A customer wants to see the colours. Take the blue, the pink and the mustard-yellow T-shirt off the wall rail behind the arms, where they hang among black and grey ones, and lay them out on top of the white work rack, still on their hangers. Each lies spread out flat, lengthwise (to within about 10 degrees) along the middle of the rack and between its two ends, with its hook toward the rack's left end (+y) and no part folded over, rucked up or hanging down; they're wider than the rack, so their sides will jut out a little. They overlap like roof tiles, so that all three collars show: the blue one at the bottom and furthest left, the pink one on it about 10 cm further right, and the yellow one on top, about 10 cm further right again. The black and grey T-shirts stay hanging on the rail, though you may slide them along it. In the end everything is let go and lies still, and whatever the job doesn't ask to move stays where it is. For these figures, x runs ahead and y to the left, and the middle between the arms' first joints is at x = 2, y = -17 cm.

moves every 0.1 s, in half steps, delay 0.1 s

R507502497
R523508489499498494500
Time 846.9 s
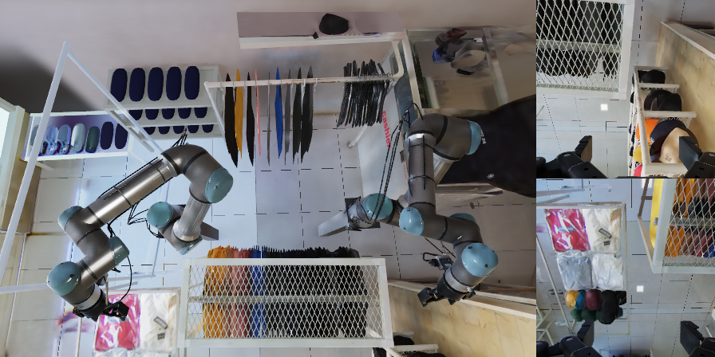C575 R364771193502587450600499502088 L637769205504587451600500507088

R550516476501496488500
R586526461503492478500
R628538448505488468500
R672550443507486459500
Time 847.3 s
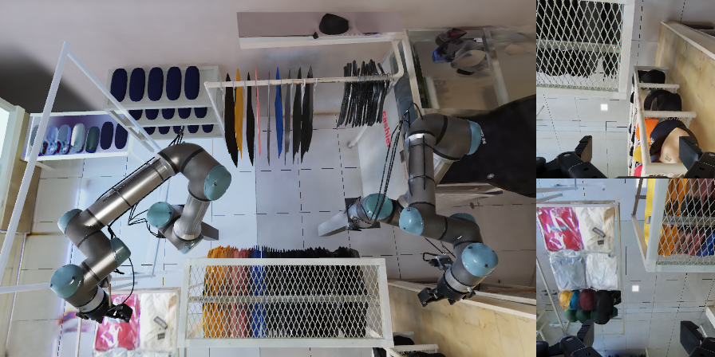C575 R369772190507587451600495504088 L637769205504587451600500507088

R714560446512482452500
R756570459520480447500
R708556473517484459500
R737564493524482456500
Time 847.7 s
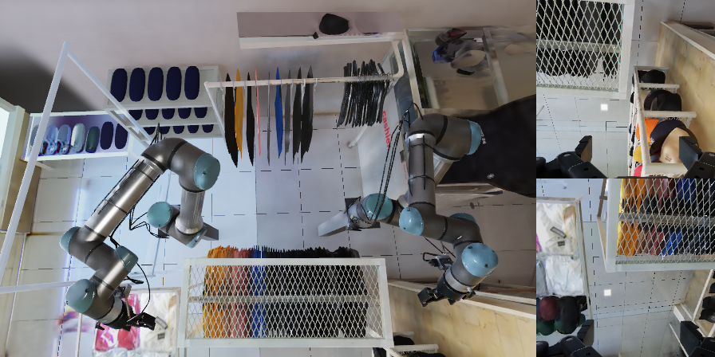C575 R392779183526586455597476510088 L637769205504587451600500507088

R764570518532480454500
R716558522528484463500
R751568552537482461500
R778576588547480463500
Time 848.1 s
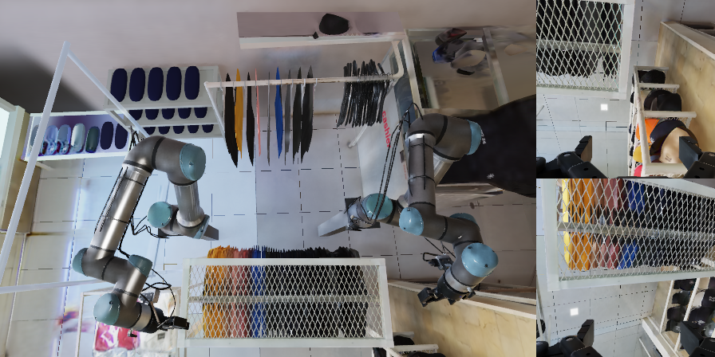C575 R421786184544583467590458513088 L637769205504587451600500507088

R726562579539484470500
R753570618549480472500
R684552595537486479500
R712562635547482481500
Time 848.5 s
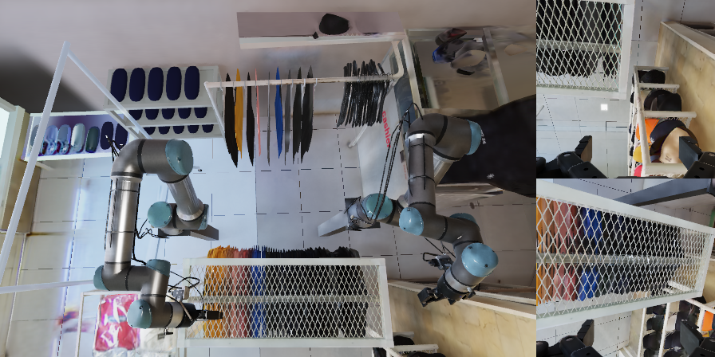C575 R451794193558580485582444511088 L637769205504587451600500507088

R731572680557480484500
R687560657548484488500
R699568698555480491500
R639550653540486494500
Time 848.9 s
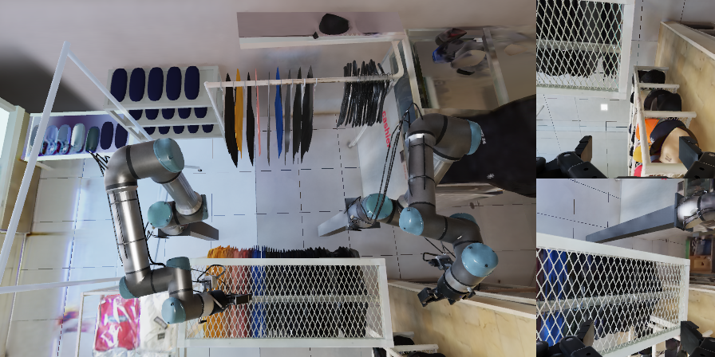C575 R476802211564577506577436505088 L637769205504587451600500507088

R650556690547482498500
R648562724553482503500
R617550687544484503500
R612556712547482508500
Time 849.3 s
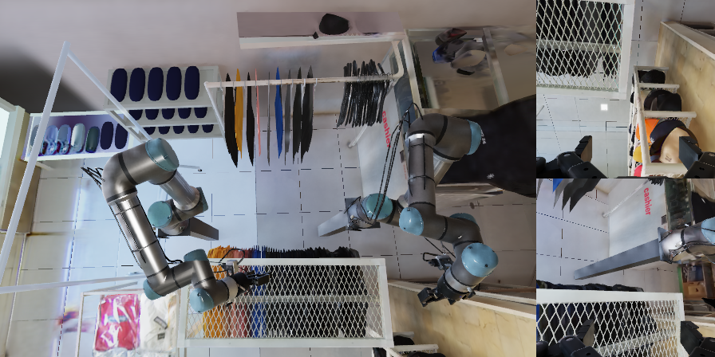C575 R494808233564573525576435497088 L637769205504587451600500507088

R597556723547482512500
R587556733546482514500
R570552726544482516500
R552544695538484514500
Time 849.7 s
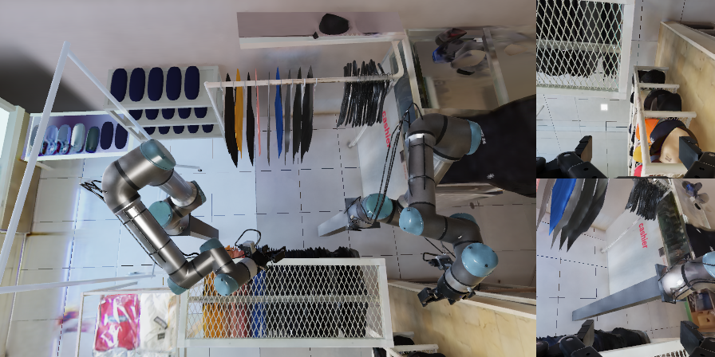C575 R506814255559569541578438491088 L637769205504587451600500507088

R534532646528488512500
R520522596519492508500
R511514555509496506500
R506508530505498503500
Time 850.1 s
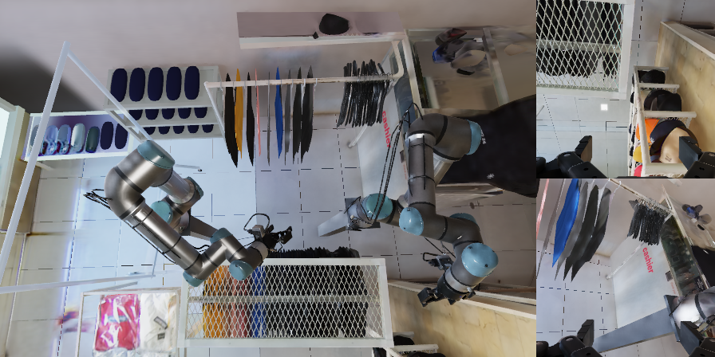C575 R512819278552565555582444488088 L637769205504587451600500507088

R503504515
R500502508
R501502504
hold
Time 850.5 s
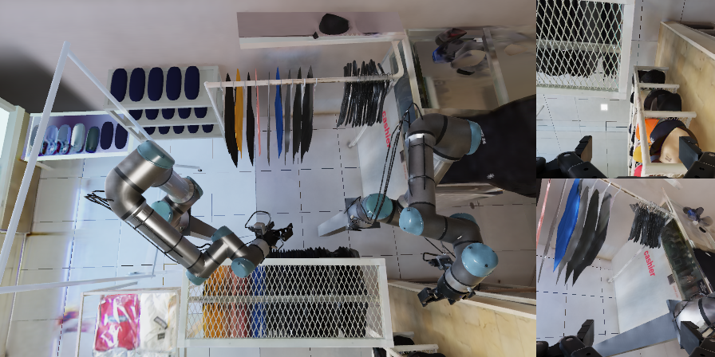C575 R513820280551565556583445487088 L637769205504587451600500507088

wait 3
R499500504
R500500520499498504500
R502502547500496508500
R501506580501492515500
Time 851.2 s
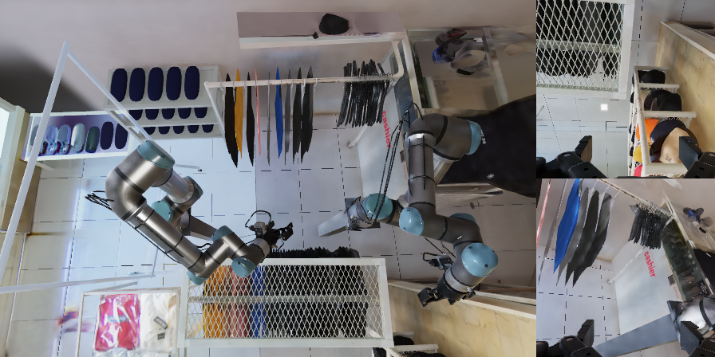C575 R513820282551565557583446487088 L637769205504587451600500507088

R502506615499488522500
R497508647498486528500
R490512680497484534500
R479512710494482538500
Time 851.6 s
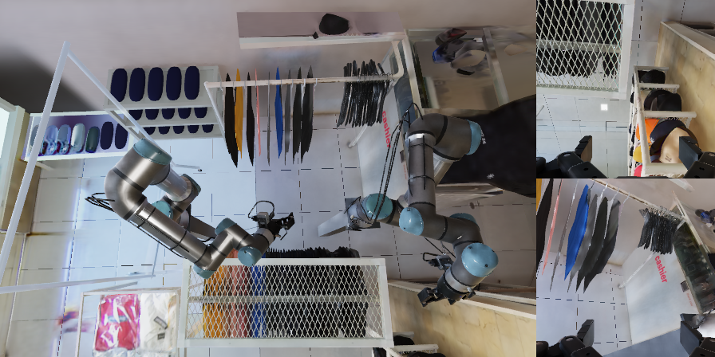C575 R513821294543568559588453491088 L637769205504587451600500507088

R464512736491480541500
R447512757486480544500
R453508701489486534500
R436508711485486534500
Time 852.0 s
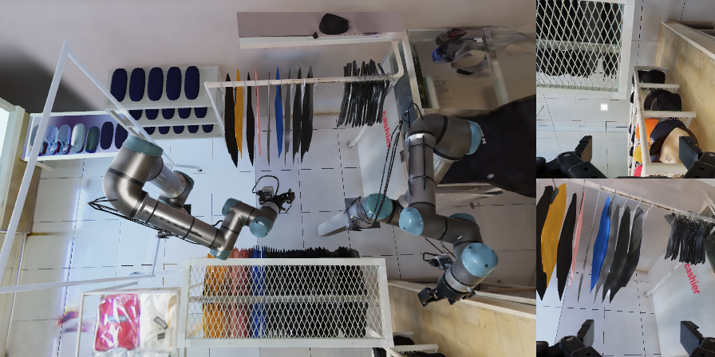C575 R510823321526576560595468499088 L637769205504587451600500507088

R419506724481486533500
R393506751476486534500
R410504702480488526500
R387502713476488526500
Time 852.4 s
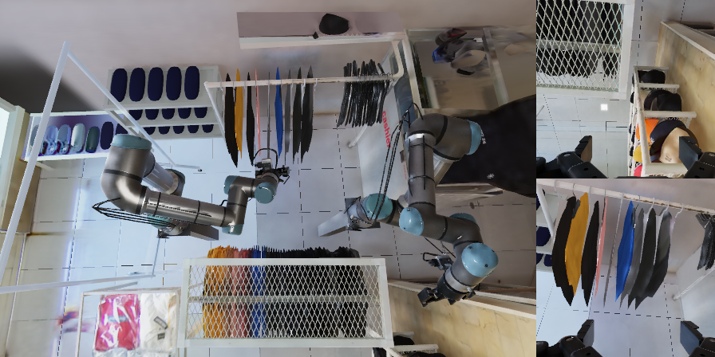C575 R501824348511583555598483507088 L637769205504587451600500507088

R363500720473490523500
R385498674478492518500
R359496689474492515500
R333492695471492512500
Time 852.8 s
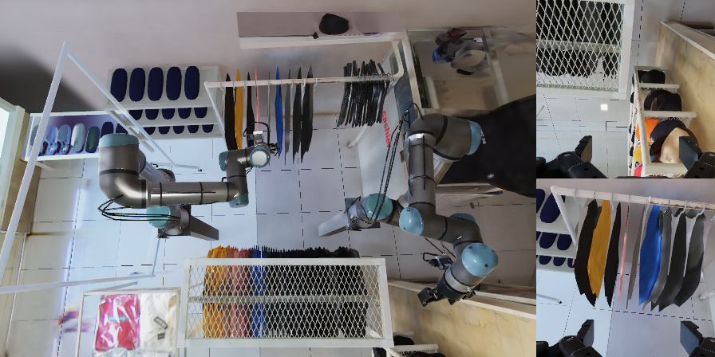C575 R488824371501588548599493512088 L637769205504587451600500507088

R363494655476494509500
R333490667474494507500
R310488670473496502500
R345488632479496502500
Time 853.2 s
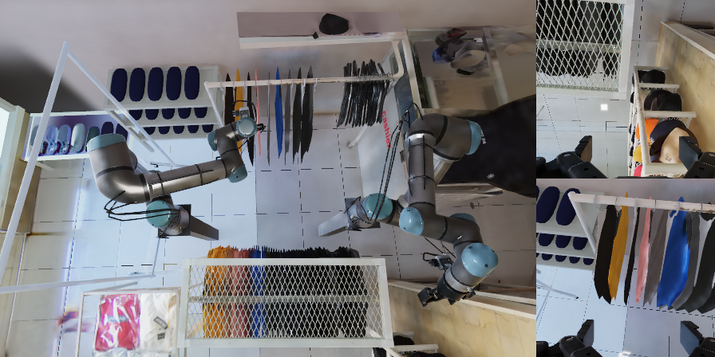C575 R471824392495592538599499515088 L637769205504587451600500507088

R317486639478496497500
R297482636478498495500
R268478638479498491500
R311480607485498493500
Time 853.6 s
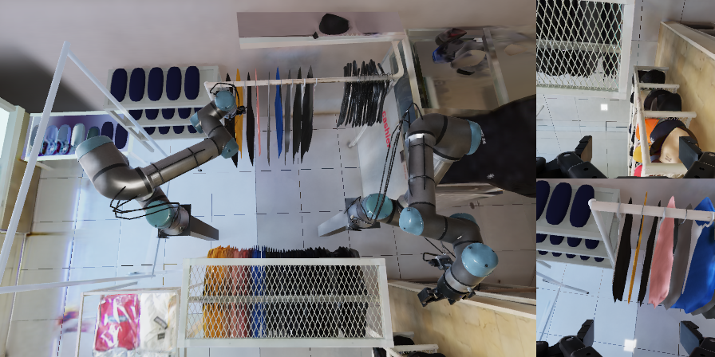C575 R446822412494596528598501517088 L637769205504587451600500507088

R301478598488500489500
R297476587490500490500
R284474583490500488500
R278472573493500486500
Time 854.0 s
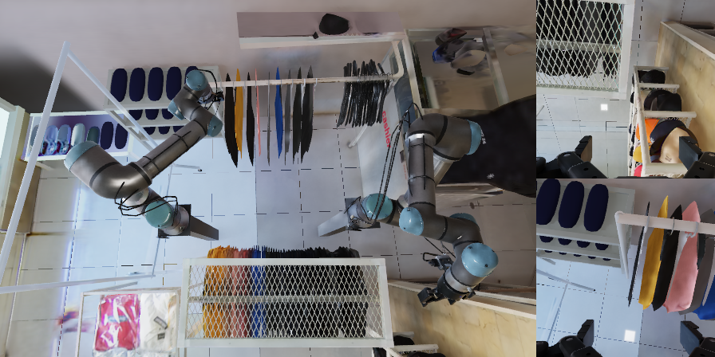C575 R424820424497597522598499518088 L637769205504587451600500507088

R287472561495500487500
R304474546497500487500
R331476533499500487500
R364480524500500490500
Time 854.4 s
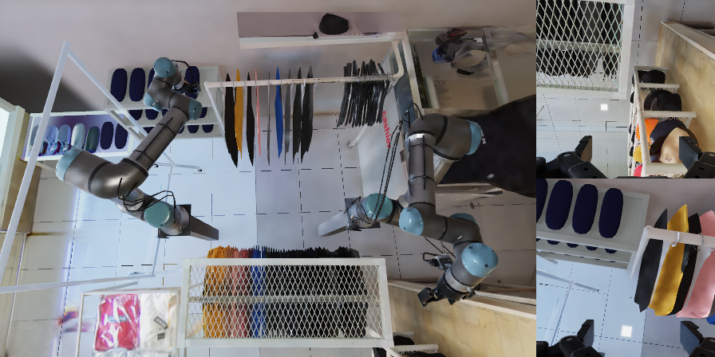C575 R398817433502598519598495518088 L637769205504587451600500507088

R403484516501500494500
R439488509
R466492505
R483494503
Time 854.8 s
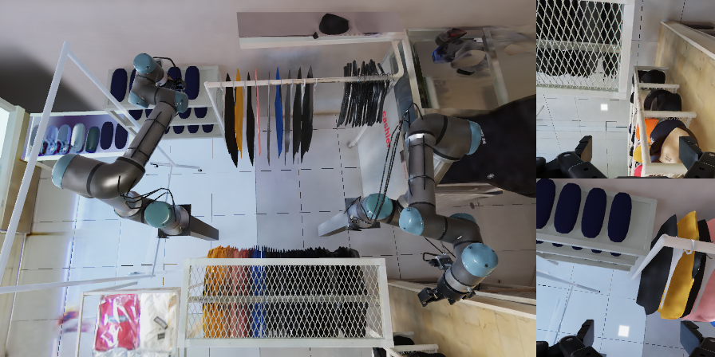C575 R382815436505598519598491518088 L637769205504587451600500507088

R494496501
hold
hold
hold
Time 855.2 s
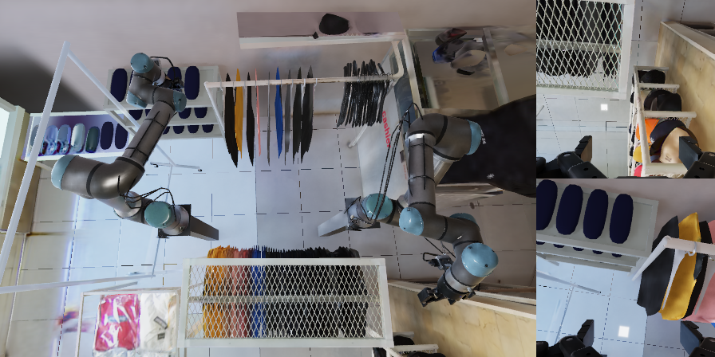C575 R380815436506598520598491518088 L637769205504587451600500507088

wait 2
L493500496500502500500
L473504490500508500500
L443508480500518500500
L402512469498530500500
L359518462498544500500
L314524460496556501500
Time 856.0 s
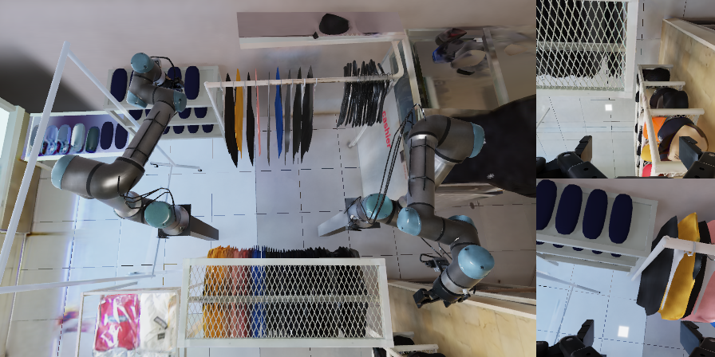C575 R380814436506598520598491518088 L631769203500587451600500501088

L272530466496568501500
L234534482496578501500
L285528491498562502500
L262530512498568502500
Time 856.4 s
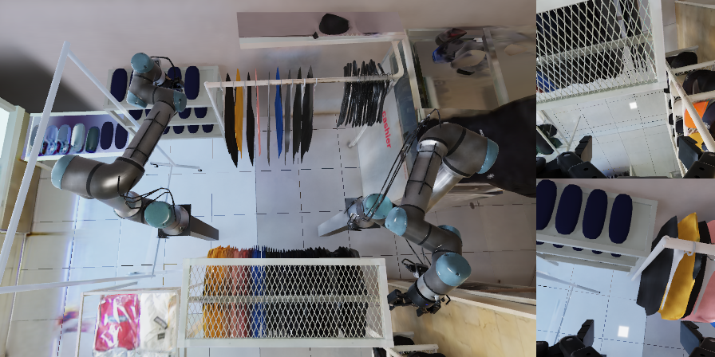C575 R381814436506598520598491518088 L610772199489586451598500479088

L240534540496576501500
L289528539498560502500
L260532569496570501500
L240536604496578501500
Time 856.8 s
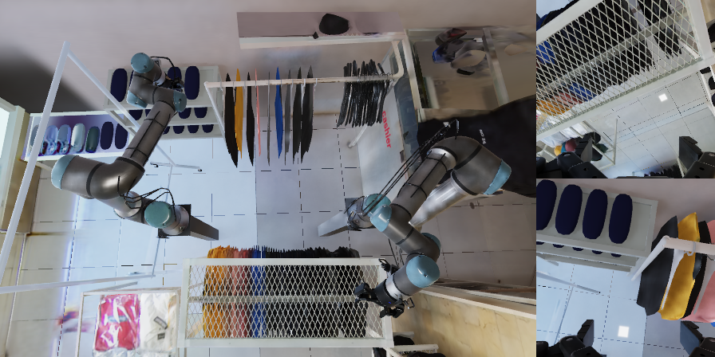C575 R380814436506598520598491518088 L578776201473586456586500448088

L290530592498564502500
L268534628497574503500
L260538665497580503500
L311530639497566503500
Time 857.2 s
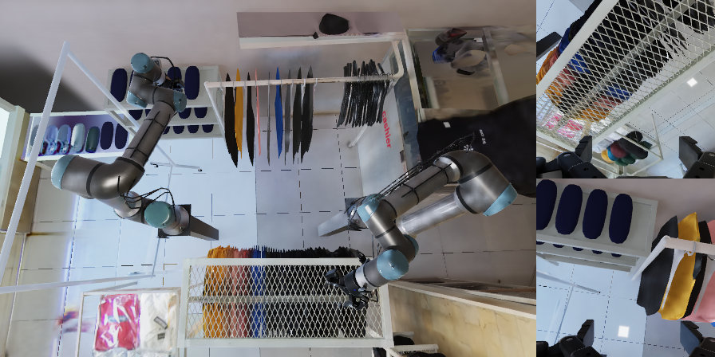C575 R380814436506598520598491518088 L554779210462585463570500428088

L303534677497572503500
L306536708497578503500
L351530673497562503500
L353534702497568503500
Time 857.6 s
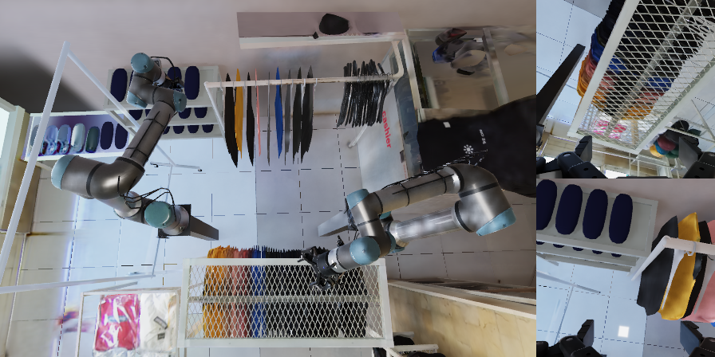C575 R380814436506598520598491518088 L525784232450584477541500409088

L364534723497570503500
L398528681497556503500
L406528699497558503500
L420528704499558504500
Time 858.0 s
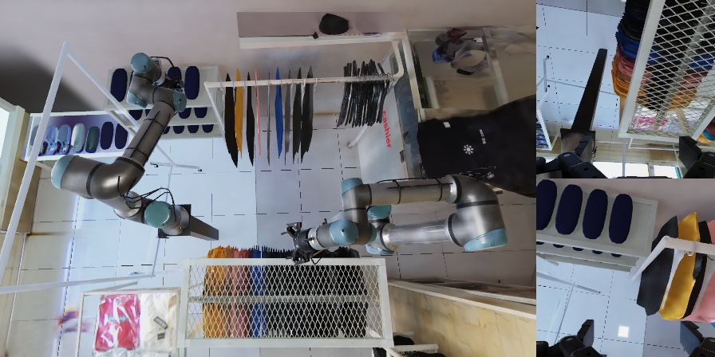C575 R380814436506598520598491518088 L510787254445583489518499402088

L430528710499558504500
L445528701499556504500
L461524674500546502500
L474518631500536502500
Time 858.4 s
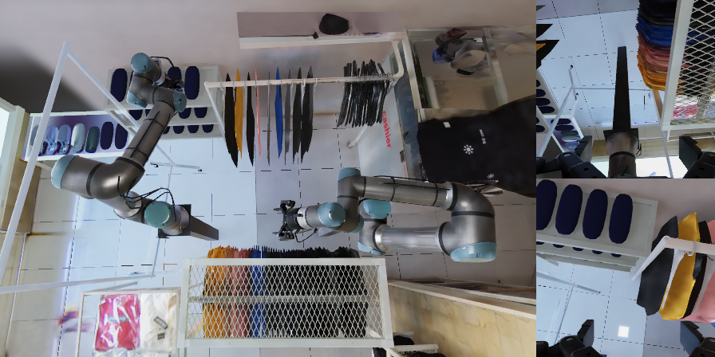C575 R380814436506598520598491518088 L500791280442582503492498400088

L486512585500522502500
L491508549500514500500
L497504526500506500500
L499502512
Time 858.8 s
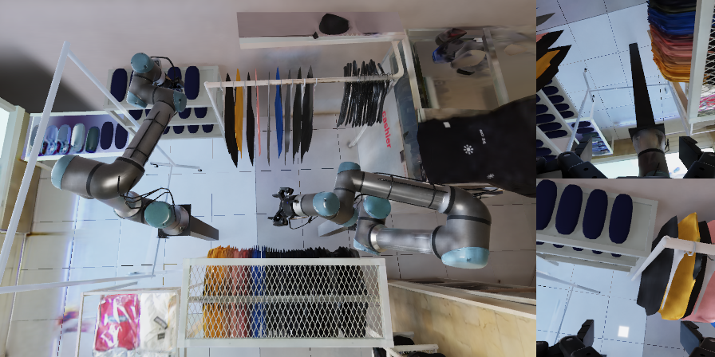C575 R380814436506598520598491518088 L498792292443581510481498402088

L499502506
hold
hold
hold
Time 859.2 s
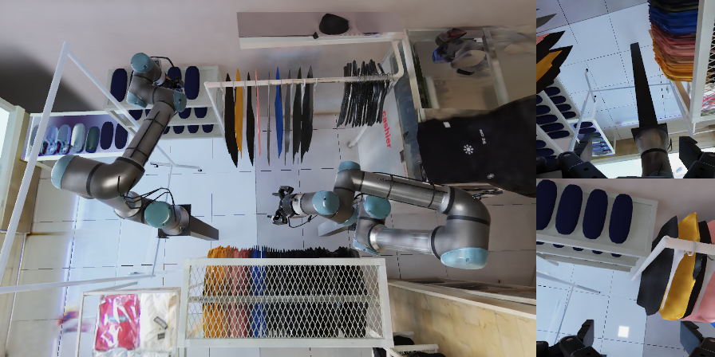C575 R380814436506598520598491518088 L498792294443581511480498402088

L494500509500502500500
L473502539500510500500
L445506586502520502500
L411512647502534502500
L385524713503548503500
L403522684503542503500
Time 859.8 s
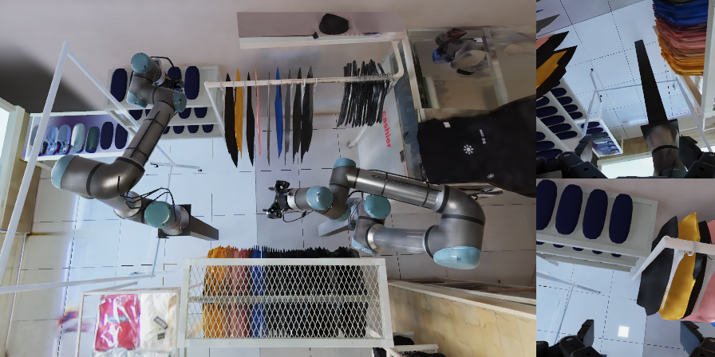C575 R380814436506598520598491518088 L492794303444581515473499404088

L396538737503550503500
L396558793505560503500
L419552746503550503500
L426576807505560503500
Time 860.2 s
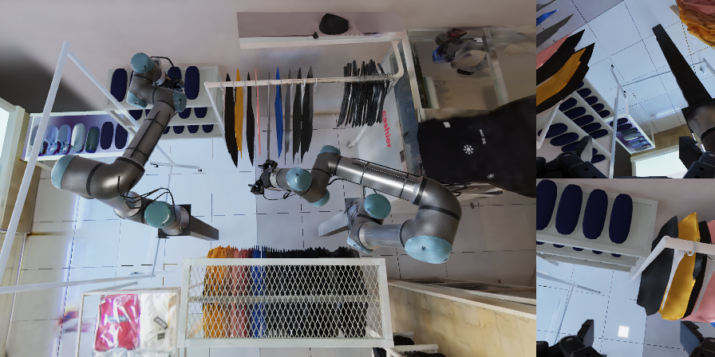C575 R380814436506598520598491518088 L480797326446581526456499410088

L452560733503544503500
L465590799505556503500
L479572731503544503500
L499606802505556505500
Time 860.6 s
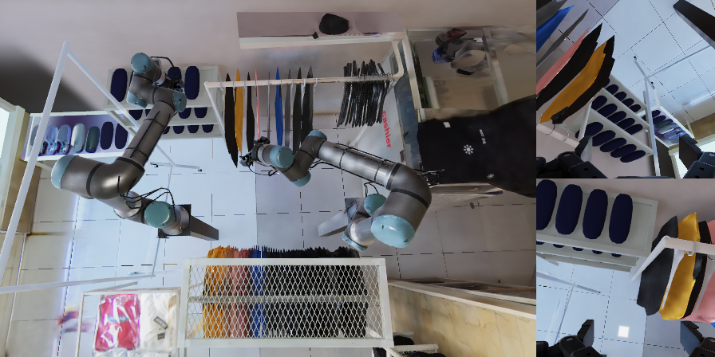C575 R380814436506598520598491518088 L471807363454579540435501424088

L505584734505544503500
L534622802507556504500
L532596732505544503500
L567634788507556504500
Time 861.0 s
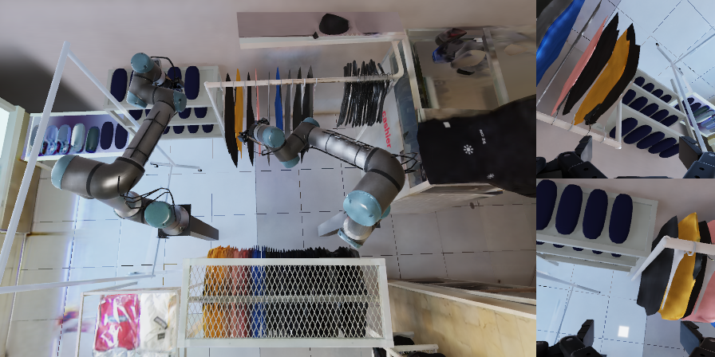C575 R380814436506598520598491518088 L472819395462578550421501439088

L559606721505542503500
L598642768505554503500
L581610704505540503500
L619644738505550503500
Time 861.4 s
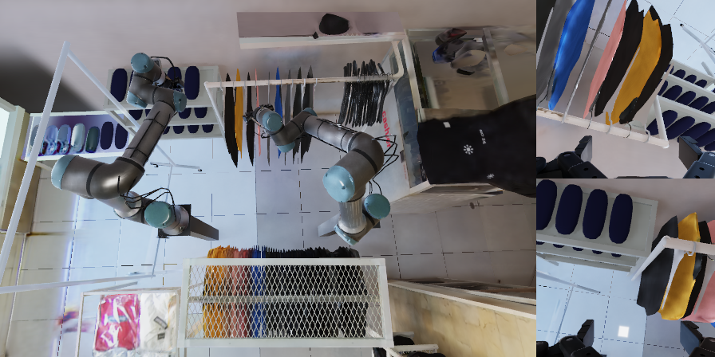C575 R380814436506598520598491518088 L479833425472576559410501456088

L595610678505538503500
L629638701505546503500
L601606648505534503500
L628626665505538503500
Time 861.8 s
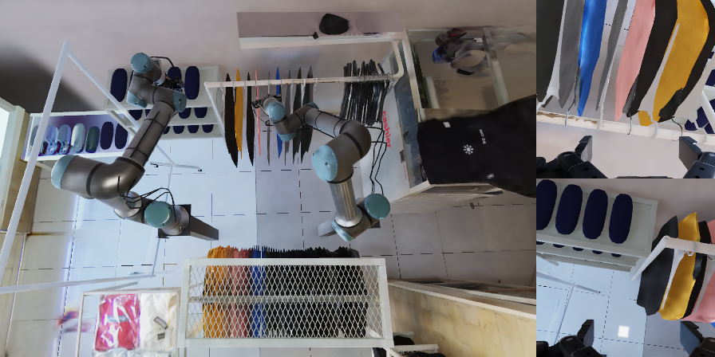C575 R380814436506598520598491518088 L492849450483574564404501473088

L640632659506540501500
L642630649506538501500
L622608618504532501500
L585574580504522501500
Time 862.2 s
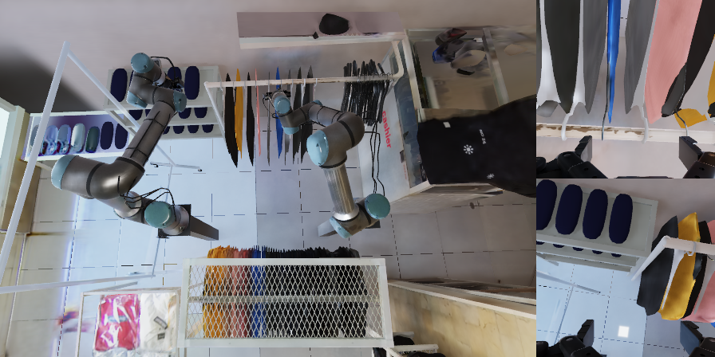C575 R380814436506598520598491518088 L508864469493573568401501488088

L552544546502514500500
L526522524502508500500
L512510513
L505504507
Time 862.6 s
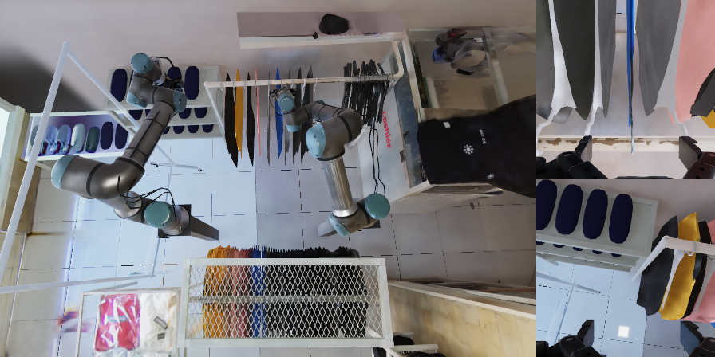C575 R380814436506598520598491518088 L516871476497572569400501496088

hold
hold
hold
hold
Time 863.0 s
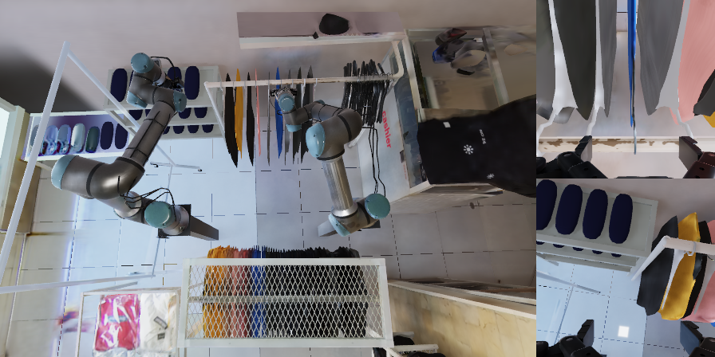C575 R380814436506598520598491518088 L516872477498572569400500496088

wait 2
L498512500494500501460
L498524502490498500460
L499536504486498499460
L499544506482498500490
